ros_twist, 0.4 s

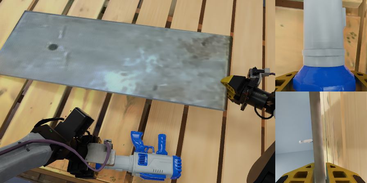R 518 -239 147, 38 90 -23, -6 -23 -97, 12. L 206 85 29, 10 -50 -86, -99 -17 -2, 60. Camera 9 -1 858, 49 2 -87, 23 -97 10

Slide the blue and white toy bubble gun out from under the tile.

right_twist: {linear: {x: 0.000, y: 0.001, z: 0.000}, angular: {x: 0.00, y: 0.01, z: 0.00}}
right_gripper: {position: 0.005}
left_twist: {linear: {x: 0.002, y: -0.001, z: 0.000}, angular: {x: 0.00, y: -0.01, z: 0.00}}
left_gripper: {position: 0.050}
